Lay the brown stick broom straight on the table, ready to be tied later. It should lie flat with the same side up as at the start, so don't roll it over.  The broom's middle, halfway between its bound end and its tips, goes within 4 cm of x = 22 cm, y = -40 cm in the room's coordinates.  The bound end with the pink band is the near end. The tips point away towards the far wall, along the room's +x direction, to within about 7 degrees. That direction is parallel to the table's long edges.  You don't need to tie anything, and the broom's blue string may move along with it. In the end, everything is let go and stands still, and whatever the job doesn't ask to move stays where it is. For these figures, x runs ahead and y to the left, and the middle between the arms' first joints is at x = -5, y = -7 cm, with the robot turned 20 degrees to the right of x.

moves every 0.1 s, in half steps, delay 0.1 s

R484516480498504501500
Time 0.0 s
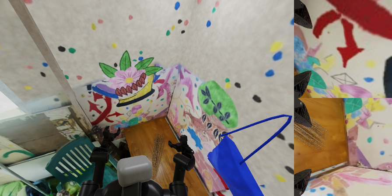C546 R571782387476560577596504527093e558773271 L428777416511527596599502488093e419773271

R470530459496506501500
R466532460495504504500
R470532459494506502500e491502451
R466534453492510502500e487500445
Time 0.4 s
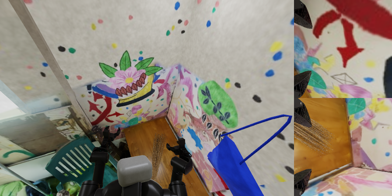C546 R566787380480561576597505522093e552774263 L428777416511527596599502488093e419773271

R462538446490508503500
R459536449490510503500
R458540447490512503500
R458536447491510505500
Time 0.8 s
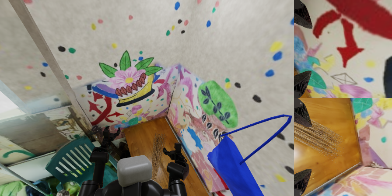C546 R558795370485566574599507513093e549773253 L428777416511527596599502488093e419773271

R462538444489512505500
R462538446490512503500
R465536447490512503500
R466538445488514503500
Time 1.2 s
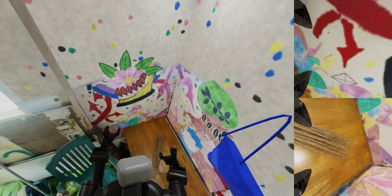C546 R551801361489570571599510505093e549771243 L428777416511527596599502488093e419773271

R468538444488516503500
R469538446488514503500
R469540446487514504500
R465538449487514504500
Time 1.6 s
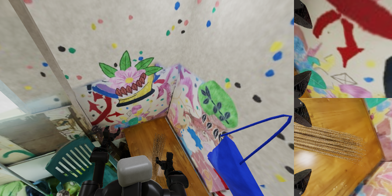C546 R544809350496575566599512492093e549767232 L428777416511527596599502488093e419773271

R469534455488512503500
R474526466492508502500
R478522473492506502500
R481518476495506504500
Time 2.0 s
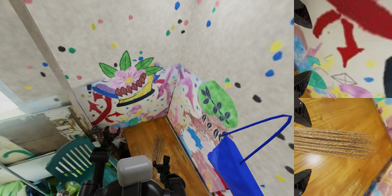C546 R539814343500579561598512484093e549764227 L428777416511527596599502488093e419773271

R486514481497506503500e512490484
R488514480494504502500e518492489
R489512484
R491508490498502501500
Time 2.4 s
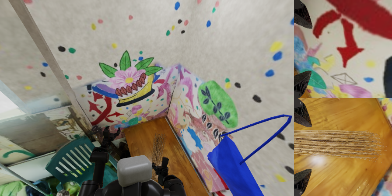C546 R537816340501581559597514481093e550762224 L428777416511527596599502488093e419773271

R493510489498504501500
R493508489496504501500e528496496
R492508488e539496498
R498508492
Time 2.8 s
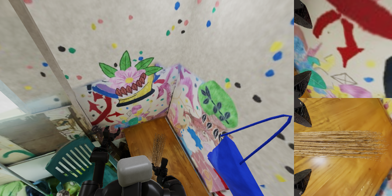C546 R536818338502582558597513478093e553762223 L428777416511527596599502488093e419773271

R496506495
R499504496
R499502498
hold
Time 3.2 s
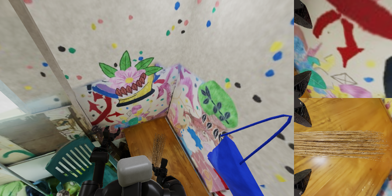C546 R535818338502582558597513478093e554761223 L428777416511527596599502488093e419773271

hold
R482512503
R464524506
R466538503
R480542501e537502513
R489540499e550502515
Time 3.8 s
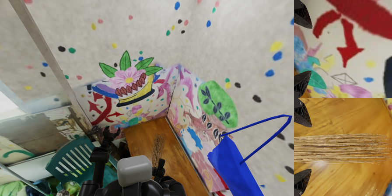C546 R530824339502582558596514477093e555762224 L428777416511527596599502488093e419773271

R495524497
R496518499
R499518502e533500514
R500520500e540500518
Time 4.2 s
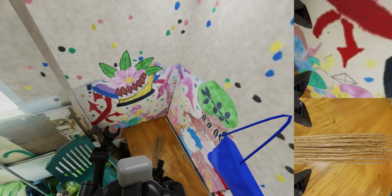C546 R530829338502582558596514477093e561762226 L428777416511527596599502488093e419773271

R499518498
R498510499
R500508500498500501487
R501510502500500500487e525500514
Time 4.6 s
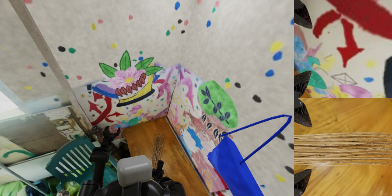C546 R530832338501582557597513478091e566762228 L428777416511527596599502488093e419773271

R501512502500500500488e529500515
R500514500500498500494
R499508502
R500504500500500500460
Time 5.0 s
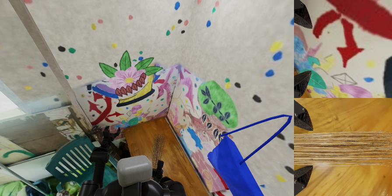C546 R530834338501582557597514478079e569761229 L428777416511527596599502488093e419773271

R500500500500500500460
R501498502500500500460
R501500502500500500460
R501500502500500500460
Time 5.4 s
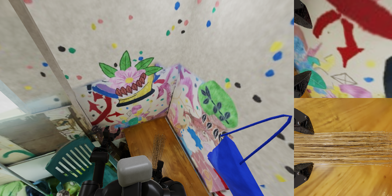C546 R530834338501582557597514478060e569761229 L428777416511527596599502488093e419773271

R501498502500500500460
hold
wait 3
R501482502
R501462502500496500490
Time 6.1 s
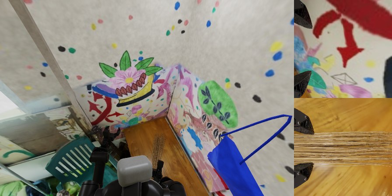C546 R530833338501583556597513478060e571761230 L428777416511527596599502488093e419773271

R508446506502484499490
R519440507502472499490
R542454515502466499490
R561470525504466499490
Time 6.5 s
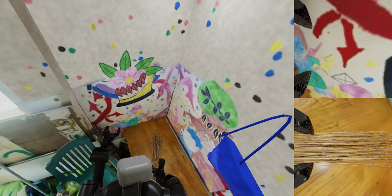C546 R532823338489583555599515496060e580758233 L428777416511527596599502488093e419773271

R575490525503468495490
R572500522501468496490
R547504512501480498490
R534518509501484498490
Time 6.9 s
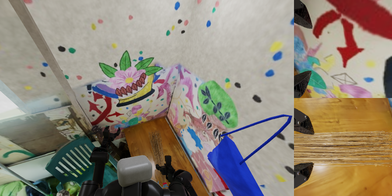C546 R544822343480582554598513517060e596750239 L428777416511527596599502488093e419773271

R521532500498480501490
R528534505499482498490
R516516506500490500490
R506516500500494500490
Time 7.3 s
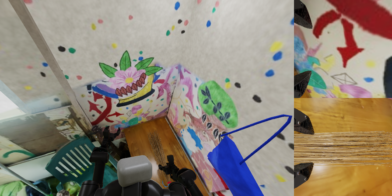C546 R548827343474582550595513528060e601746242 L428777416511527596599502488093e419773271

R500518500500492500490
R500520500500494500490
R501514502500496500490e497506503
R500510500
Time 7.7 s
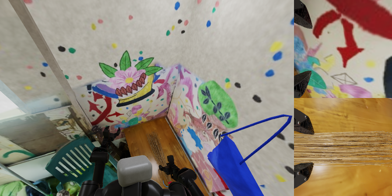C546 R548831343472582549594513532060e602745243 L428777416511527596599502488093e419773271

R498510501
R499510502
R499510502
R499510502
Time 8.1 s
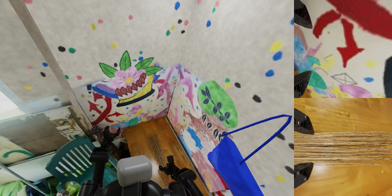C546 R548833343472582549594513532060e602746244 L428777416511527596599502488093e419773271

R496506501
hold
hold
hold
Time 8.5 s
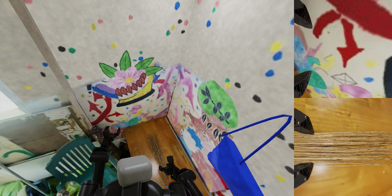C546 R548834343472583549594513532060e601746244 L428777416511527596599502488093e419773271

hold
hold
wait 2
R500500500500498500534
R500500500500498500534
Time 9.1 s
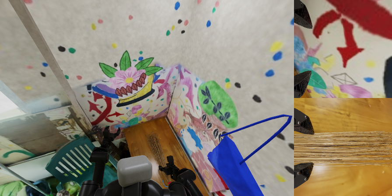C546 R548834343471582549594514532061e601746244 L428777416511527596599502488093e419773271

R502500501500500500531
R504502499500500500517
R503502497500500500505
R503504497
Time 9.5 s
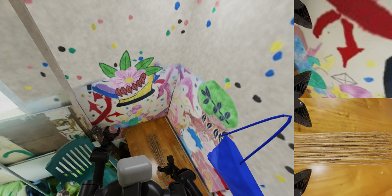C546 R547833343470582550593514533093e601746244 L428777416511527596599502488093e419773271

R503504495
R503502497
R501476498499508498500
R501452496499516498500
R490436494500524500500
